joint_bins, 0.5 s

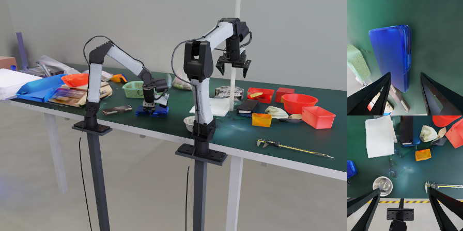R joints -13 77 97 -84 -7 -12, 273 -352 299, 45 3 -89, 2 -100 -2, 98. L joints -54 100 62 -44 -32 16, 264 104 56, 49 23 -84, -78 -32 -54, 61. Camera -938 -675 559, 83 44 -36, 46 -89 -1

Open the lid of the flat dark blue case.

128 128 128 128 128 128 255 122 134 119 143 108 124 131
